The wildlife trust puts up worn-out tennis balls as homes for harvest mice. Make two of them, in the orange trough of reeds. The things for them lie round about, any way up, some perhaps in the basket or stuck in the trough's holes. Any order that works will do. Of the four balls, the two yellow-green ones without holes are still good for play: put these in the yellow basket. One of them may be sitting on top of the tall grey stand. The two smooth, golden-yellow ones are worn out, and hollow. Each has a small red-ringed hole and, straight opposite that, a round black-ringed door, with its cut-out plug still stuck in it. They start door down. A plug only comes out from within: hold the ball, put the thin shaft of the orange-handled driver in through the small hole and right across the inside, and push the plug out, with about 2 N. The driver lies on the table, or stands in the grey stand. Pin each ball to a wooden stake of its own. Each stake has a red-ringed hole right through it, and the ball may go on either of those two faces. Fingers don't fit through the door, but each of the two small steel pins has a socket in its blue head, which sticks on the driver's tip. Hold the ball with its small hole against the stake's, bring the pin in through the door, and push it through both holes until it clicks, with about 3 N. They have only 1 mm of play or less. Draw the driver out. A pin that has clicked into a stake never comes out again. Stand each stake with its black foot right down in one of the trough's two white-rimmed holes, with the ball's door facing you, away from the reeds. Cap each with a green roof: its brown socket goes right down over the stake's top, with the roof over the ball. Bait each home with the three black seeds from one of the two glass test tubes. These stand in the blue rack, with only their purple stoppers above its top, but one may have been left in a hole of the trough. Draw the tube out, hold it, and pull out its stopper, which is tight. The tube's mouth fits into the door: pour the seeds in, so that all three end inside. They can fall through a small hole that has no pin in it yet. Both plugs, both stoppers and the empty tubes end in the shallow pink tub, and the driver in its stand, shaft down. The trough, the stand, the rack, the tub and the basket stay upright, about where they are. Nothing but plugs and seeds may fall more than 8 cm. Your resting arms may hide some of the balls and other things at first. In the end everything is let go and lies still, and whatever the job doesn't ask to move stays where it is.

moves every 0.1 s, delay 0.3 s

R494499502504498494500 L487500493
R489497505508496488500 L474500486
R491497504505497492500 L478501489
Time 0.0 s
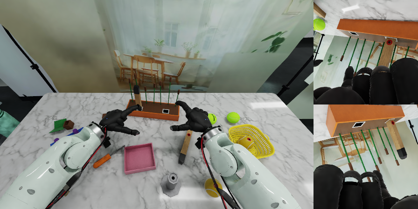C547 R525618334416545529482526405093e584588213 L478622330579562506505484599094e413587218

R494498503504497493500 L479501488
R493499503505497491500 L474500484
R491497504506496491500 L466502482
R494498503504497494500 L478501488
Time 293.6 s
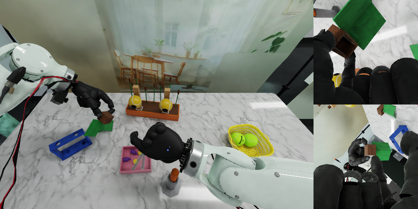C547 R494596299449577538572562470049e610549243 L456594320553546428522574563032e399552253

R510498497511498503506 L531496490492500491490e506502504
R510498497512499502506 L531498489491500491490
R510498497510499502500 L531498489492500491490
R510498496510498503500 L531502489492500491490
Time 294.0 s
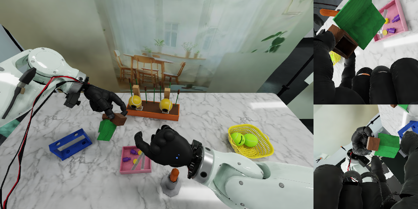C547 R497592298444566549569570484051e612549240 L468591316558528424533578554032e402554255

R511498496512498503500 L533502489491500491490
R511500497511498502500 L531503489491500491490
R510501497510498502500 L530503490492500491490
R510501497510499502500 L527503491492500492490
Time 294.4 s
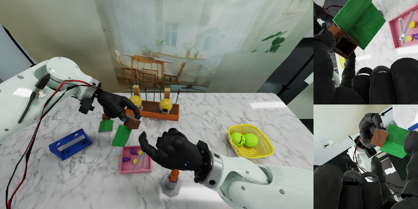C547 R501589297439554558566575499054e613550238 L481591311561511421543579544032e406558256

R509501497508499502500 L524503492493500493490
R507501498507499501500 L519502495495499494490
R504501499504499500500 L512501497497499497490e503501501
R506501498507499502500 L505500499e499497502
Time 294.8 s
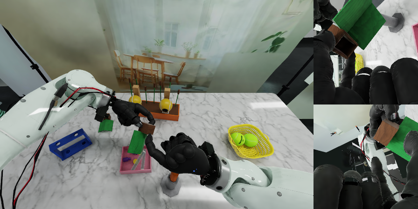C547 R504588295436542564562577512054e613551236 L493592307561494421553578535032e412563256

R509500497510498503500e498511493
R509503497509498502500e498512491 L499498501
R507502499506500502500 L500498501
R503503502505500501500 L500498501
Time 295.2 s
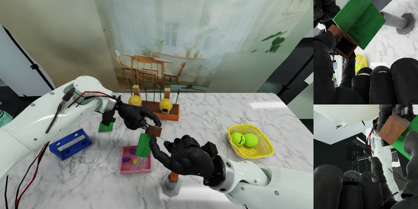C547 R507587295434533567560577522054e612552236 L497593306561488422555577532032e414564256

R501503505506499501500
R500503507506499501500
R501504507505499501500e493515496
R500503504503499501500e496512494
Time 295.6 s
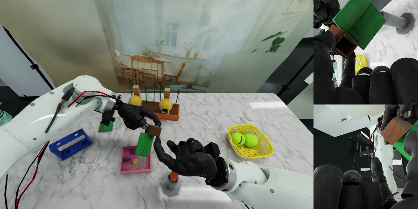C547 R509588295432524569557576530054e611555234 L497593306561489422555577532032e414564256

R501503502
hold
hold
hold
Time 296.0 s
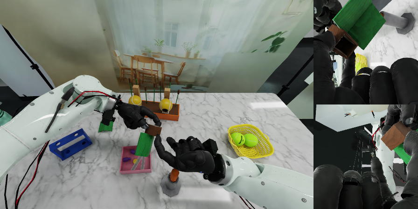C547 R509588297431518570556575535054e609559234 L497593306561489422555577532032e414564256

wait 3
R495502507
R490503512
R490501513
R494500509e494510498
R495501507e494512495
R495502506
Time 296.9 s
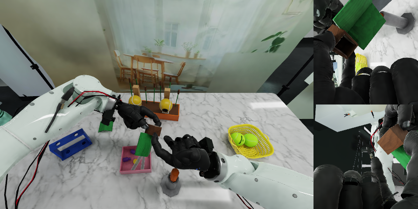C547 R507589300430519569555575535054e607561236 L497593306561489422555577532032e414564256

R495502506
R495502505
R495501505
R495501505e494509497
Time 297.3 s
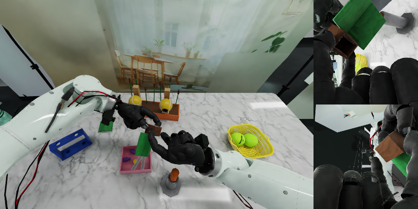C547 R504590303431518570555575535054e604565236 L497593306561489422555577532032e414564256

R496501504e495509495
R499501501500500500460
R500501499500499499460
R500501500500499499471
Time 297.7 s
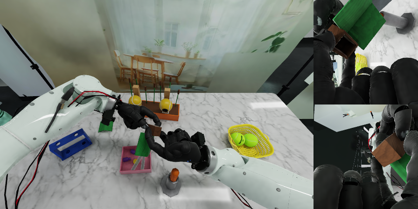C547 R502590304430518569556575536054e602567236 L497593306561489422555577532032e414564256

R500501500500499499471
R500501500500500499471
hold
hold
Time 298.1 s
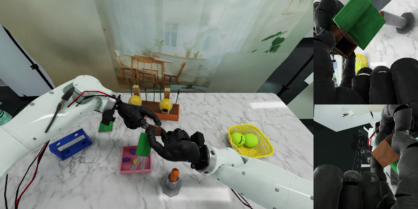C547 R502590304430519569555575536033e602568236 L497593306561489422555577532032e413564256

hold
L499501504500500500525
L498502507499499500525
L495502511500498501518
L493502511
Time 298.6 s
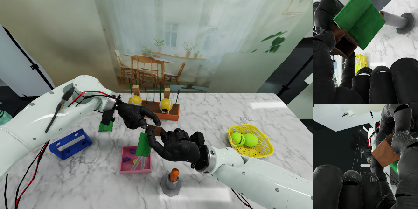C547 R502591304430519569556575536033e602568236 L497593306561489422555577532032e414564256

L494502509
L495502508
L497502505
L496501504
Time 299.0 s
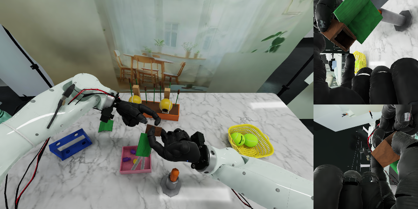C547 R502591304430519569556575536033e602568236 L495593310562489423554577533050e415563258

L495501504500501499500
L494501506
L496501505500501500500e502492506
L498501503e500493504
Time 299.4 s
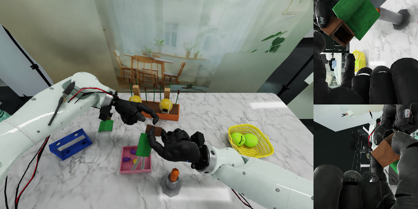C547 R502591304430519569556575536033e602568236 L493594311562489422555577532050e416562259

L499503502
L499502501
hold
hold
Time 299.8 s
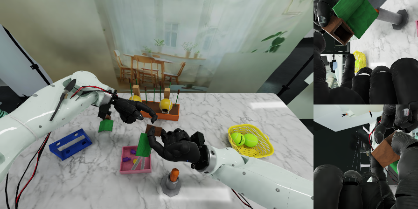C547 R502591304430519569556575536033e602568236 L492594313561488421556577531050e417560261

R504498514497502495490 L492503509503501500500
R508496528494504490490 L485505517505502501500
R511492534493504488490 L485505517509504503500
R510491534493504487490 L489504513512506504500
R507491526496503491490 L493502508509505503500
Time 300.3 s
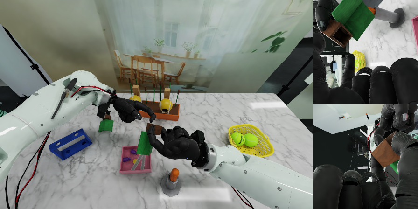C547 R503591308433526569561573532033e603566236 L490595315559491420556576533050e419559263

R507491526496503491490 L493503507509505503500
R508494531494504488490 L490506508512507504500
R508491526496504491490 L492503507510505503500
R508491526496504492490 L493503507509505502500
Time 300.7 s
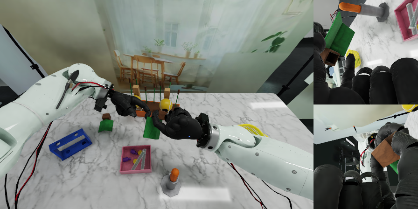C547 R506590320442543569574564521033e606559240 L485597319553506415555573540050e423555267

R509494531493504489490 L490506507512507503500e503488506
R507492527495504491490 L492504506509505503500e500489505
R506490527496504491490 L489505506510505505500
R507495531494504489490 L488507508512507504500
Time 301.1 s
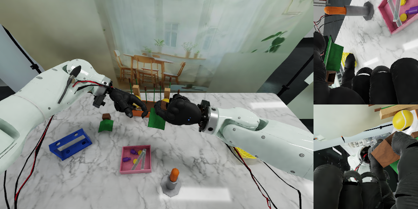C547 R509589331454558567584553511033e606555243 L482599322545522413557568546050e425552269

R507492527496503492490 L492504506509506503500
R507493527495503491490 L493504506509505503500
R508497533493505488490 L490506506513507503500
R506494528496504491490 L492504505510505503500
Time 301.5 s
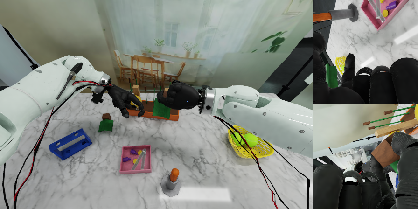C547 R512587343467569564591541503033e604551250 L477601325535537414557564551050e425548270

R505498525496503493490 L491504505510506503500
R507505528495503491490 L488507507514508504500
R504508523497502494490 L487507508515509504500
R502512515 L487507508515509504500
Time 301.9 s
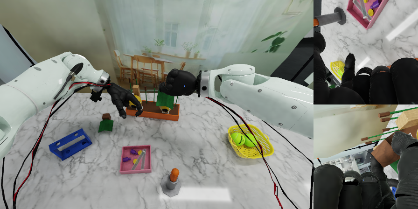C547 R515586354481578559596527495033e599547256 L474604327526552418559558556050e423547270

R502511506 L487507508516509505500
R501505501 L487508507516509505500
L488508506515509504500
L488508506515509504500
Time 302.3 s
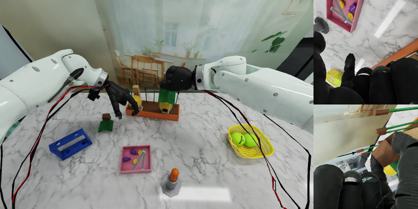C547 R516590361488581557598521492033e593546262 L469607331512570430563549560050e419546269

L487509506515509504500
L488508505515509504500
L488508505514509504500
L489508505514509504500e485497492
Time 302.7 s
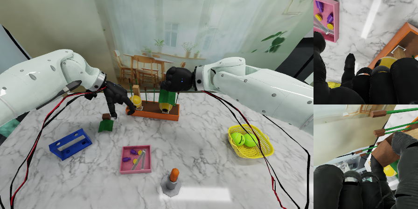C547 R517590362488581557598520492033e593546262 L463611335498585448568539562050e413546266

L489509506515509503500e484495492
L486509506515509505500
L486509506515509505500
L488510506515509504500
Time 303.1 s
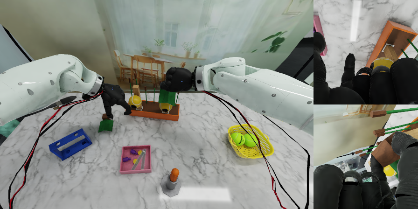C547 R517591362488581557598520492033e593546262 L458614338487594470574530561050e407546262

L488511505515509504500
L487510505515509504500e487495491
L487510504514509504500e488494491
L486510506515509505500
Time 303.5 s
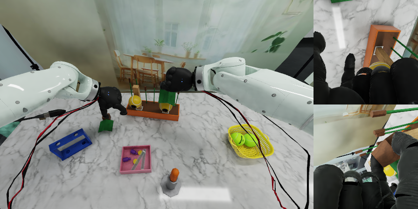C547 R517591362488581557598520492033e593546262 L452618342477597495580521556050e401546258

L487509506515508504500
L487511504514508504500
L487512505514509505500
L488512505515509505500
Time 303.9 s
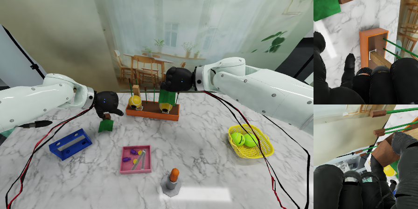C547 R517591362488581557598520492033e593546262 L447621346472594521586514549050e397545254

L487512505515508504500
L486513504514508504500
L485514505514508505500
L486513505513508504500
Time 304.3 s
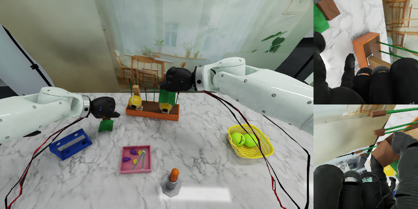C547 R517591362488581557598520492033e593546262 L442625349470583546591510540050e394546251

L491510502508505502500
L494509503504502502500
L497508504504502501500
L496508503503502501500
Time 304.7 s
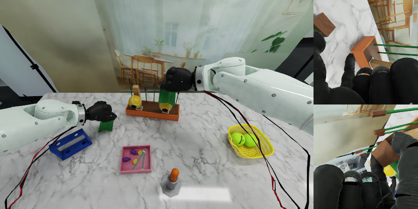C547 R517591362488581557598520492033e593546262 L437629351472571565595508531050e393548250

L495509502502501501500
L497507503503501501500
L497507503503502501500
L497507503502502501500
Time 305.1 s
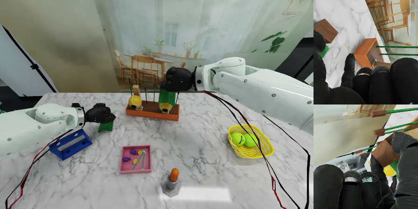C547 R517591362488581557598520492033e593546262 L435631353473566570595508529050e395550250

L497505502
L500503500
hold
hold
